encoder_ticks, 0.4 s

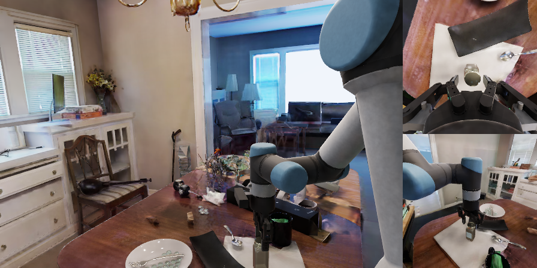R joints -216 -73 124 -141 -90 -76, 461 -165 113, 0 1 -100, 64 -77 0, 64. Camera 134 533 595, 61 -77 -18, -79 -61 -3
-407,1221,3459,442,1026,1185,64

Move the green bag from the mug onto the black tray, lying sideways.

-504,1147,3371,620,1109,997,64
